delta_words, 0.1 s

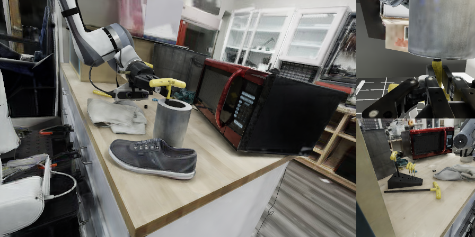R -9 119 495, 68 12 -72, 72 3 69, 16. Camera 297, 7 36 93, 98 -19 0

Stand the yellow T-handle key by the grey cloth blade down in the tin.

R right 8 down 10 away 2 tipaway 1 tipright 1 close 15
